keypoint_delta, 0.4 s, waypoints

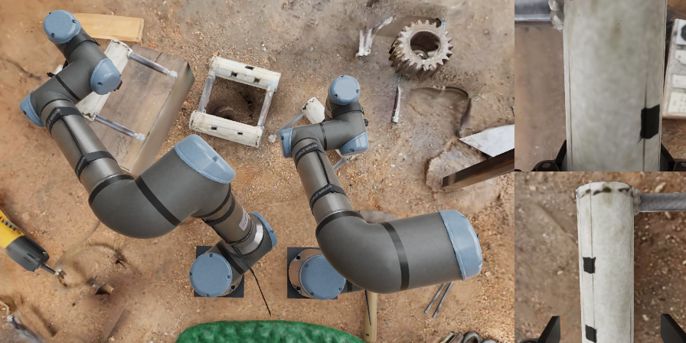R 231 1146 415, 9 99 7, -79 12 -61, 88. L -489 1018 506, -12 99 5, -91 -13 39, 72. Camera 1257, -2 98 22, 100 2 0

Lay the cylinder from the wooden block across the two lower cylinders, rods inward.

R500500500 L499475499534504487461494519
